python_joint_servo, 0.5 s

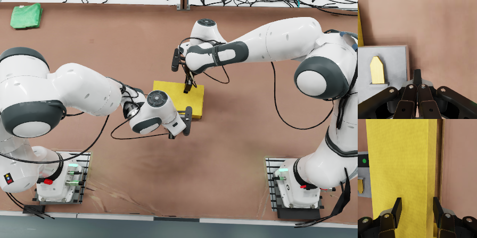R joints 27 33 21 -106 11 134 -47, 394 -33 88, -28 19 -94, 95 -8 -30, 50. L joints -59 24 -9 -135 -6 168 34, 190 11 33, -2 -18 -98, -99 12 0, 0. Camera -142 -15 1094, 35 1 -94, 2 -100 -1
right.servo_j([0.467, 0.581, 0.358, -1.849, 0.184, 2.340, -0.815])
right.gripper.move(0.050)
left.servo_j([-1.029, 0.425, -0.155, -2.358, -0.098, 2.938, 0.590])
left.gripper.move(0.000)

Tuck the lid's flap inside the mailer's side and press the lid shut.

right.servo_j([0.452, 0.624, 0.383, -1.822, 0.230, 2.294, -0.829])
